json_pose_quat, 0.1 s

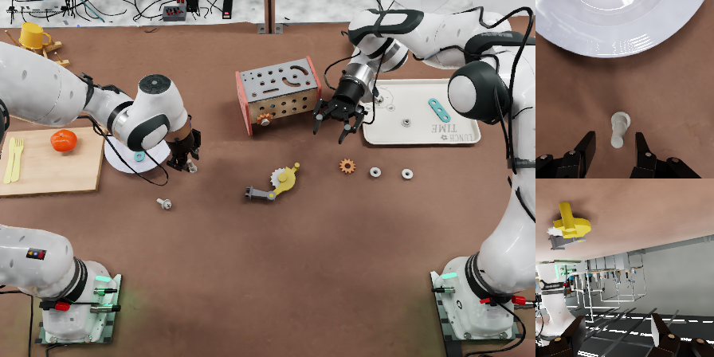R 376 -154 163, -87 46 -16, -48 -87 8, 72. L 359 253 55, -2 -2 -100, 87 -50 -1, 44. Camera -188 -2 1049, 44 2 -90, -1 -100 -2
{"right": {"position": [0.376, -0.154, 0.163], "rotation": [0.129, -0.732, 0.216, 0.633], "gripper": 0.072}, "left": {"position": [0.359, 0.253, 0.055], "rotation": [0.003, 0.865, 0.502, -0.014], "gripper": 0.044}}

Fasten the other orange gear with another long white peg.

{"left": {"position": [0.363, 0.254, 0.054], "rotation": [0.000, 0.864, 0.503, -0.002]}}
